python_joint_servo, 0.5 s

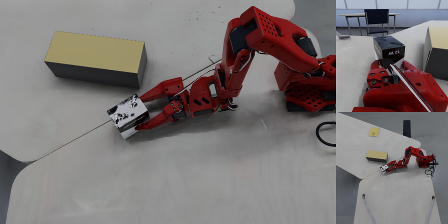R joints -10 49 39 -80 92, 290 54 23, 98 16 -14, 16 -99 0, 36. Camera 212 262 527, 5 -38 -92, -100 0 -5
arm.servo_j([-0.171, 0.850, 0.683, -1.398, 1.605])
arm.gripper.move(0.036)

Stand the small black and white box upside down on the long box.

arm.servo_j([-0.169, 0.709, 0.746, -1.357, 1.603])
arm.gripper.move(0.030)
